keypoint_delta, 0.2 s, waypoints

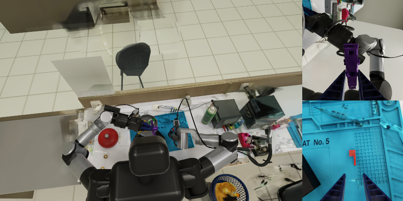R 154 1270 447, -6 87 49, 100 3 8, 33. L -20 996 383, 96 24 -13, 26 -95 16, 23. Camera 1323, -2 86 51, 100 2 0

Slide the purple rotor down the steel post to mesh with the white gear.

R498499503500500502509497502 L500501500494520495506476503
